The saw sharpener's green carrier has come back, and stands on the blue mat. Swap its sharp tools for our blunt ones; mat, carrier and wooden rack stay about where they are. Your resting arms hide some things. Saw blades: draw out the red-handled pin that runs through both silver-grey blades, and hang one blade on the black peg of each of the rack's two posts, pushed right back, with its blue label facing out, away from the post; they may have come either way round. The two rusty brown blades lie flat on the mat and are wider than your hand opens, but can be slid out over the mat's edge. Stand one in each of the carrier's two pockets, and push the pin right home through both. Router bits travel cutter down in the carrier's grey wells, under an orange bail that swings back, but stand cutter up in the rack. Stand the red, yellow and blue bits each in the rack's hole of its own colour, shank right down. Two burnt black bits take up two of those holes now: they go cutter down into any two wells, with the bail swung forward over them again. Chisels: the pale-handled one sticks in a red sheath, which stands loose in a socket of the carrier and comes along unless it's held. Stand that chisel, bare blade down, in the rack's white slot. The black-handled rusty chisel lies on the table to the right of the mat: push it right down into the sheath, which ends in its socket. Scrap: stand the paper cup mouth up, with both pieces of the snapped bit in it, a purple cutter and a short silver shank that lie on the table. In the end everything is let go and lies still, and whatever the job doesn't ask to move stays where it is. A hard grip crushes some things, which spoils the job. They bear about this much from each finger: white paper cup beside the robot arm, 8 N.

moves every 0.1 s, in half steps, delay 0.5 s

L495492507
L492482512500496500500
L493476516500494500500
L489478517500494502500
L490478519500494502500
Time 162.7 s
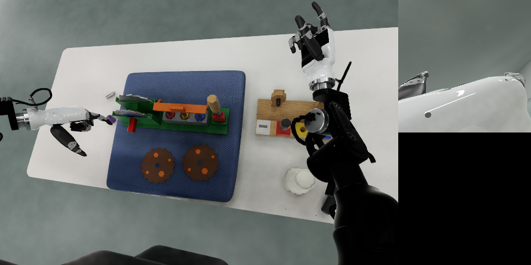C571 R535617349468430563545548576096e546606237 L399641287561558446549526583093e343576230

L489476517498494502500
L489476517498494502494
L492476518500494502494
L492476518500492502495
L492476518500492502500
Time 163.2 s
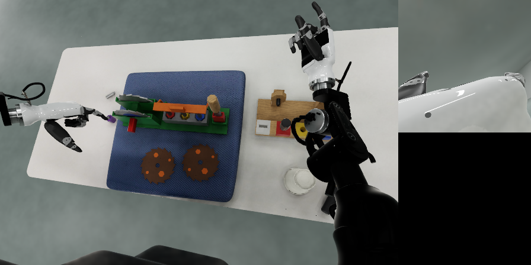C571 R535617349468430563545548576096e546606237 L397636290563558448546527585093e343575231

L492478518500490502495
L492478520498490502500
L492478518498488502495
L496476519500486502500e502482500
L493478516499486504495e502480500
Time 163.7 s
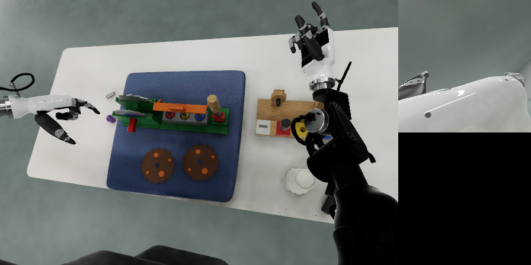C571 R535617349468430563545548576096e546606237 L396631293565558451541529587086e343574231

L495468526501484504500
L499476523497478505495
L500480520497474507500
L501484516496470509495
L506488517496466509500
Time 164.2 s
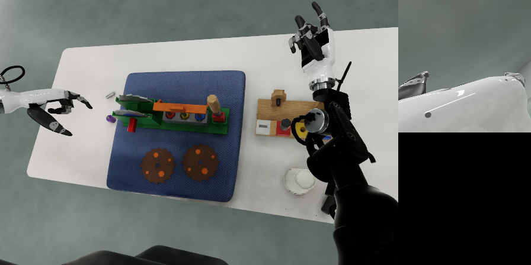C571 R535617349468430563545548576096e546606237 L394627298569558457530532590078e343572231

L509496512496466509495
L510502508494466510500
L513508505494464510495
L517510503495464507500
L520514498495468507495e514448507
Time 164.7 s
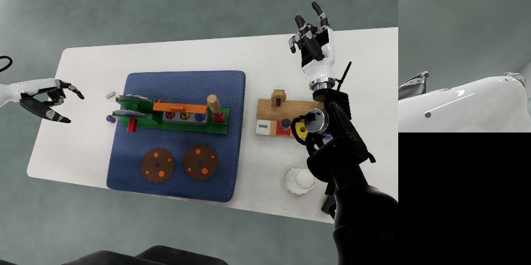C571 R535617349468430563545548576096e546606237 L394622304574561472505536593068e343569230

L521504504498468509500
L528486516504466507495e542402522
L530482518506464509500e551404528
L529484518508466510495e555412529
L530484516508472510500e558428531
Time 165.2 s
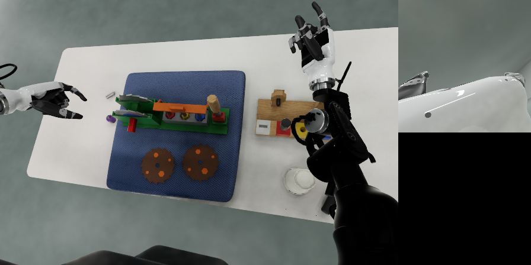C571 R535617349468430563545548576096e546606237 L396627304575566492471543586059e344565230

L533494509504480509495
L526510498498482509500
L519522492495480507500
L517520492497480507500
L516524490495480507500
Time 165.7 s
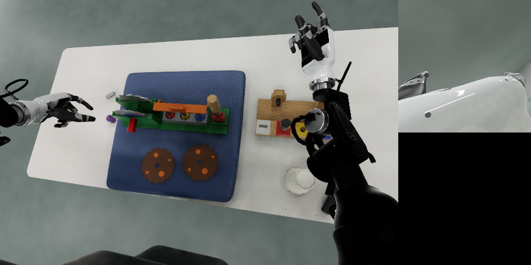C571 R535617349468430563545548576096e546606237 L399632304570570512445544571050e352549236

L516526488495482507500
L516526488495482507500
L516526488495482505500e556488531
L514526491495482505500e557488529
L516518497497484507500
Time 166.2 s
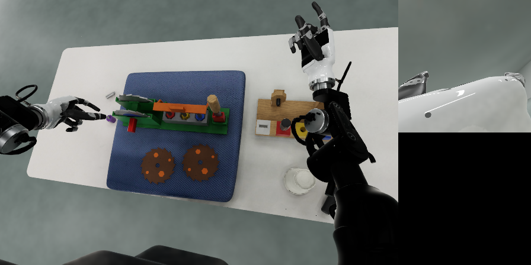C571 R535617349468430563545548576096e546606237 L404635304563574525429541557045e364542244

L512512497499492504500
L507516494497492503500
L509516494497488503500e544494515
L507516494497488505500e550490514
L513508501501494506500
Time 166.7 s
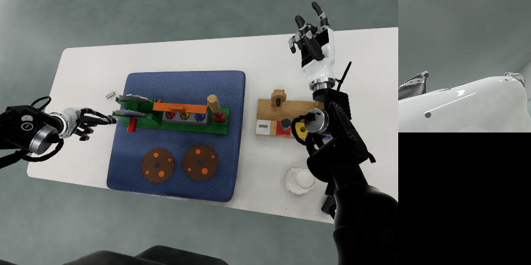C571 R535617349468430563545548576096e546606237 L407641301554578533418540541045e375539251

L510512498501492504500
L507514494498492502500
L508508498498494502500
L506508501500494502500
L506508501500494502500e540494504
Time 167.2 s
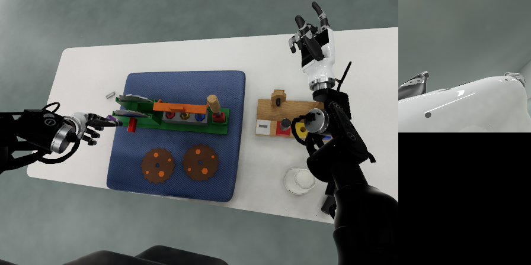C571 R535617349468430563545548576096e546606237 L409644300548580536413538531045e384539255

L506506501500496502500
L509504502500498502500
L506506499500496502500e535496501
L505508497498494502500e541494499
L509502502
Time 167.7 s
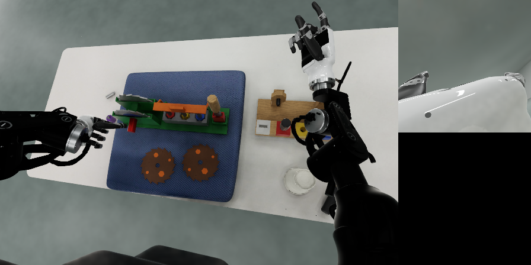C571 R535617349468430563545548576096e546606237 L410648298544581539410537523045e392539257

L504502501500498502500
L503504497e532496497
L505506497500496500500e542496495
L509504502500498502500
L506506501500498502500
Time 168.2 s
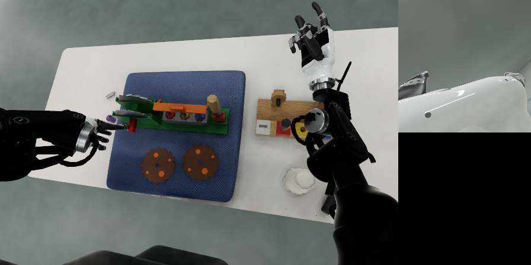C571 R535617349468430563545548576096e546606237 L411649298540582540409536518045e400538257

L504508499498496502500
L503508497498494502500e544500495
L504504499e547496490
L509498504
L503498503
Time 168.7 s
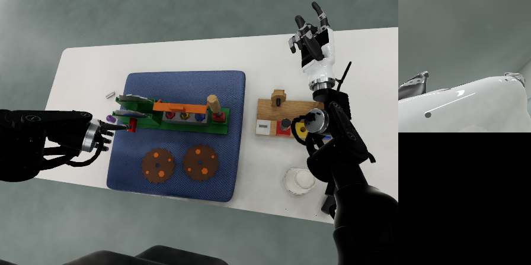C571 R535617349468430563545548576096e546606237 L412650297538582542408535515045e406538257

hold
hold
L503506503
L506512507
L506516507
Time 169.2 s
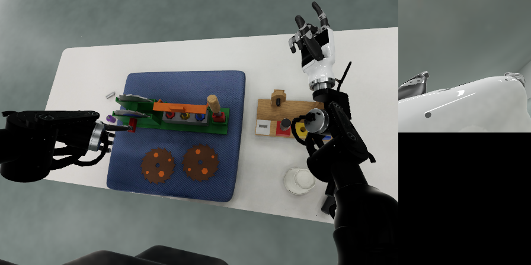C571 R535617349468430563545548576096e546606237 L412652297536583542407534511045e412539256

L508516507
L508516507e523514503
L507516505e523512503
L507510503
L504510501
L505512503
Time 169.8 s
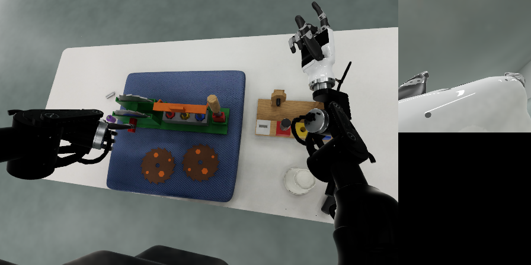C571 R535617349468430563545548576096e546606237 L413653299536583542407534512045e413540257

L505512503
L504508501500502498460
L502504500500502498460
L504502499500500498483
L502502500500500500483
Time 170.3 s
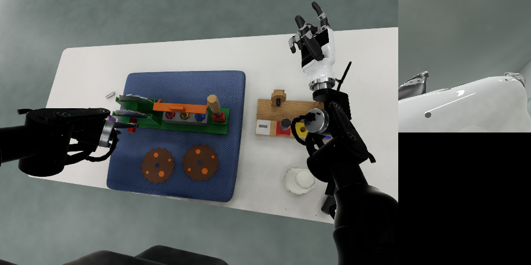C571 R535617349468430563545548576096e546606237 L414656300536583542407534512045e416543258

L502502498500500500483
hold
L503502495
L502502491
L501500487
L501500487
L502500489
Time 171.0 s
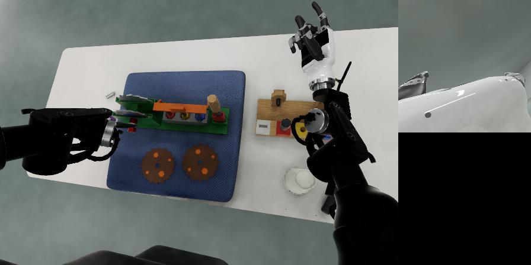C571 R535617349468430563545548576096e546606237 L415657301536583542407535512022e416544259

L502500489
L502502489
L502502489
L502500489e509496494
L502500489e511496494
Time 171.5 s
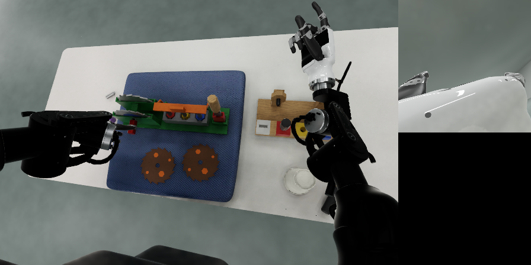C571 R535617349468430563545548576096e546606237 L415657299536583543407534512022e416544259

L502500489
L502500489
L502500491
L503500495
hold
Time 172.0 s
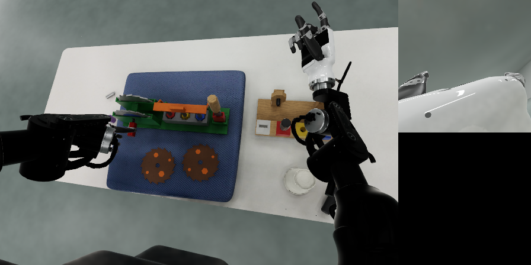C571 R535617349468430563545548576096e546606237 L414657297536583543407535512022e417543258

hold
hold
L501500487
L500500480
L499500476
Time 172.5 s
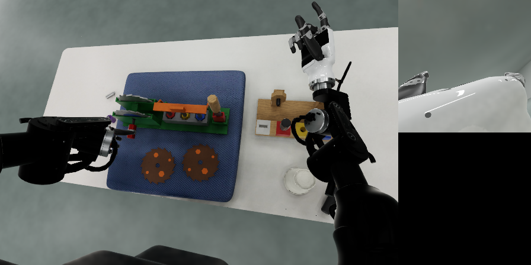C571 R535617349468430563545548576096e546606237 L414657296536583543407534512022e417542258

L497500478
L497500488
L497500488
L497498486e511494494
L497498484e512494491
L497498488
L496500489
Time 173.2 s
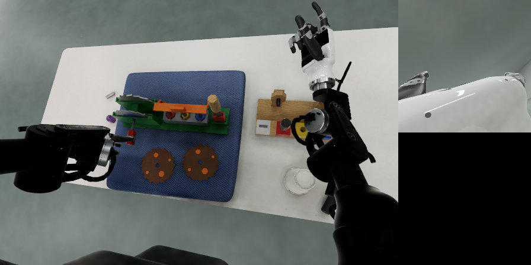C571 R535617349468430563545548576096e546606237 L414658291536583542407535512022e417541257

L496500491
L496498491
L496498491
L496498493
L497498495
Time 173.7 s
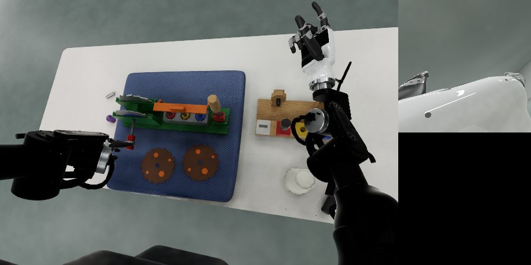C571 R535617349468430563545548576096e546606237 L414658287537583542407535512022e418541256

L497500495
L495500495
L495498495
L495498495e509498494
L493498495e509498494
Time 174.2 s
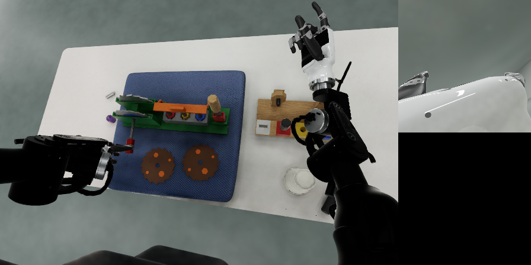C571 R535617349468430563545548576096e546606237 L414658284537583542407535512022e419540255

L493498495
L492500493
L492500493
L494500493
L495498495
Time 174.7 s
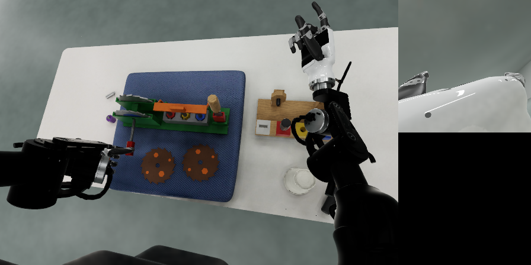C571 R535617349468430563545548576096e546606237 L414658282537583542407536512022e419540255

L494498499
L494498501
L495500503
L495500503
L494498501
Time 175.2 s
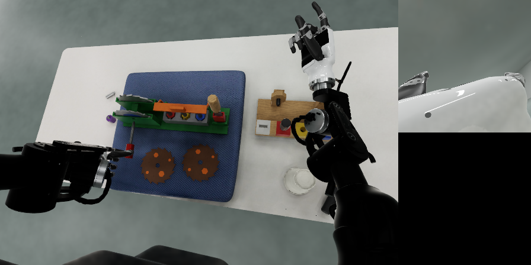C571 R535617349468430563545548576096e546606237 L414658280537583542407536513022e420540255

L495498503
L497500503
hold
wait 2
L497500488500508502490
L493502479500518502490
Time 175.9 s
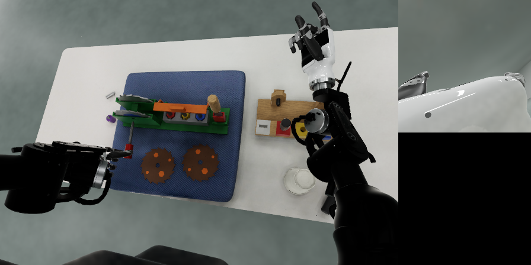C571 R535617349468430563545548576096e546606237 L413658280537583542407535513022e420539255

L490502472501528504490
L488502474503532505490
L485504479501534506490
L484506485501536506490
L483506496501536504490
L482506500501536504490e486512513
L483506508501534504490e483512516
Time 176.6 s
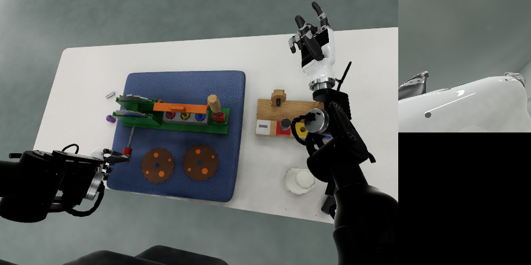C571 R535617349468430563545548576096e546606237 L412658277541583538409532527022e420540255

L482506512501530504490
L485506517503528503490
L490508519503526503490
L490508519501524504490
L490508521500524502490e478508513
